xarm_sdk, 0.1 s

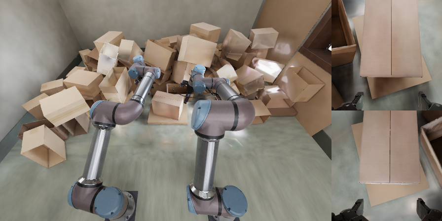R 719 -149 251, 7 19 -98, 94 -34 -1, 87. L 837 158 250, -7 -20 -98, -94 35 0, 88. Camera -100 6 1046, 66 2 -75, -1 -100 -3
right.set_servo_cartesian([719.3, -148.8, 251.3, -179.7, -11.9, 69.9])
right.set_gripper_position(847)
left.set_servo_cartesian([837.0, 158.5, 250.2, -180.0, -12.2, -110.3])
left.set_gripper_position(850)

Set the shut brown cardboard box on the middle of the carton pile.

right.set_servo_cartesian([719.8, -151.3, 256.1, -179.9, -11.9, 69.8])
right.set_gripper_position(846)
left.set_servo_cartesian([837.3, 161.5, 255.1, -179.9, -12.0, -110.2])
